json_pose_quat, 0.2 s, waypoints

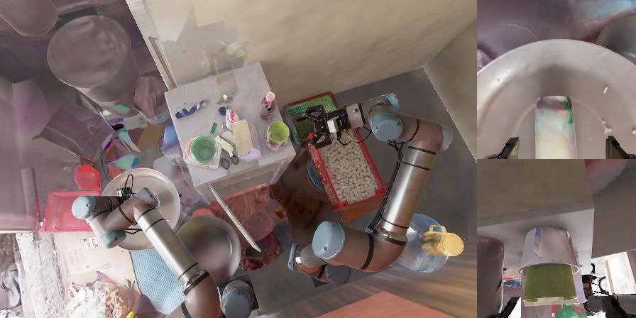R 543 -176 746, 16 88 -44, -98 20 6, 87. L 524 508 468, 4 -27 -96, -100 2 -5, 88. Camera 266 142 1705, 25 -9 -96, -31 -95 0
{"right": {"position": [0.543, -0.176, 0.746], "rotation": [0.393, -0.524, 0.668, 0.353], "gripper": 0.087}, "left": {"position": [0.524, 0.508, 0.468], "rotation": [0.080, 0.692, -0.709, 0.111], "gripper": 0.088}}

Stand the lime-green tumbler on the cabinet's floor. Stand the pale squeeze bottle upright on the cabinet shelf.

{"right": {"position": [0.549, -0.177, 0.748], "rotation": [0.402, -0.528, 0.664, 0.346]}, "left": {"position": [0.526, 0.514, 0.461], "rotation": [0.083, 0.698, -0.702, 0.113]}}
